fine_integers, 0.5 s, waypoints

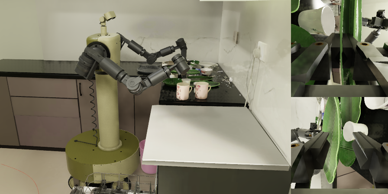R 571 -76 999, 21 87 -45, 2 -46 -89, 35. L 561 108 962, -3 -95 -32, -7 -31 95, 3. Camera 480 -1775 1431, -10 93 -34, 99 11 0
57140,-7574,99949,-20367,1091,-2246,3477,56081,10772,96221,18911,-819,166,252

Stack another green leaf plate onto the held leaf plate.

56240,-7949,100085,-20413,600,-1525,3819,56182,10773,96738,18950,-861,238,0
